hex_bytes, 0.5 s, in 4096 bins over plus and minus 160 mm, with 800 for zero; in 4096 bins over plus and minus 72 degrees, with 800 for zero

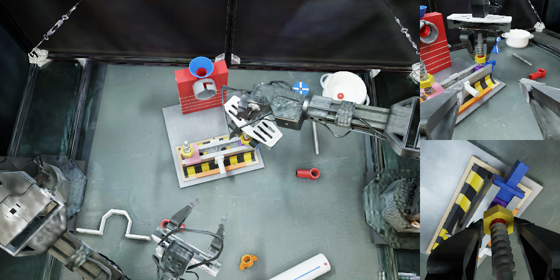R 92 844 326, 0 100 0, 72 0 -69, 29. L -2 758 125, 50 8 86, 87 -4 -50, 58. Camera 943, 0 93 36, 100 0 0

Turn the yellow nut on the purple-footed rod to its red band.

8048007F3803800193FFF80080080080080080004B
